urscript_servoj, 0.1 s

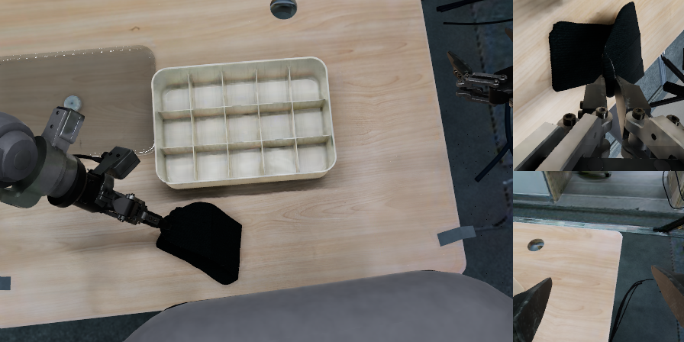R joints -103 45 57 127 46 -34 -5, 426 -331 225, 80 21 -57, 27 -96 3, 88. L joints -35 -34 115 -105 -106 32 21, 236 152 79, -29 -58 -76, -36 -67 65, 10. Camera 109 19 1049, 20 -2 -98, -11 -99 0
servoj([-1.8019, 0.7822, 0.9983, 2.2166, 0.8057, -0.6005, -0.0863]) # right
rq_move(0) # right
servoj([-0.6039, -0.5927, 2.0125, -1.8385, -1.8440, 0.5622, 0.3611]) # left
rq_move(226) # left

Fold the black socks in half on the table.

servoj([-0.6207, -0.6248, 2.0603, -1.8141, -1.8492, 0.5228, 0.3981]) # left
rq_move(255) # left
